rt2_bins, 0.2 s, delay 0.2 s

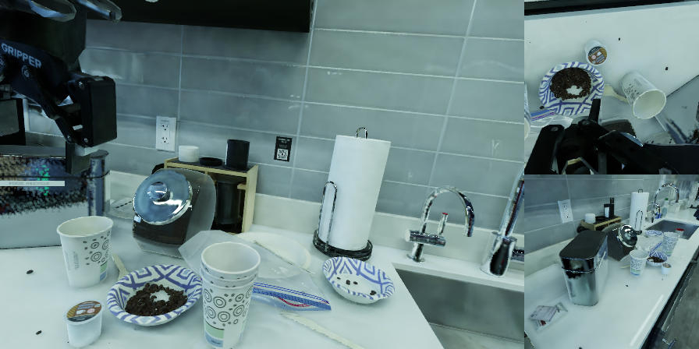R 372 43 283, 12 36 -92, -35 89 30, 88. Camera 267 -289 341, 84 50 -20, 53 -84 11

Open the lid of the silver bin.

0 139 184 122 133 101 154 0
